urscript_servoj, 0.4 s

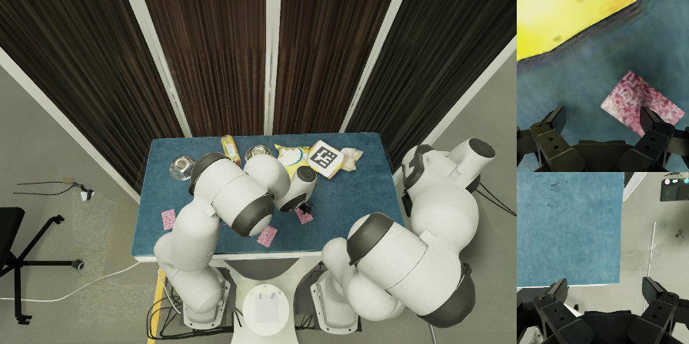R joints -44 -22 0 -148 0 127 -92, 293 -531 250, 0 0 -100, 6 -100 0, 85. L joints -48 21 1 -139 4 160 -69, 332 -101 17, 2 2 -100, -45 -89 -3, 85. Camera -133 39 1189, 48 2 -88, 3 -100 0
servoj([-0.7632, -0.3837, -0.0043, -2.5905, -0.0014, 2.2102, -1.6069]) # right
rq_move(0) # right
servoj([-0.8336, 0.3690, 0.0129, -2.4311, 0.0658, 2.7915, -1.1961]) # left
rq_move(1) # left

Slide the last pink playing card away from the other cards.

rq_move(1) # right
servoj([-0.8364, 0.4074, 0.0159, -2.4141, 0.0693, 2.8102, -1.1993]) # left
